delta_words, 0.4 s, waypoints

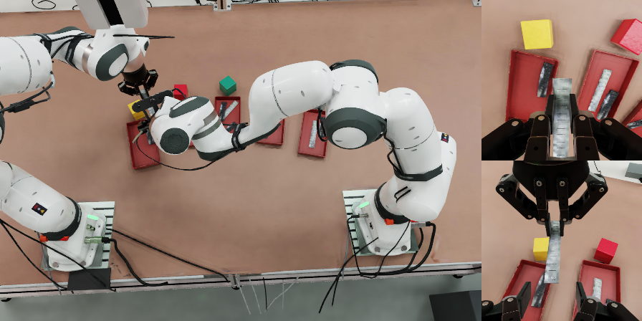R -285 1021 604, -34 71 62, 88 2 47, 57. L -338 1028 699, -1 100 0, 88 0 47, 19. Camera 1214, 0 92 40, 100 0 0

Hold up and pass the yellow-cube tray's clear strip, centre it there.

R left 21 down 10 away 31 tipright 1 open 1 L right 1 near 1 tipaway 0 close 19
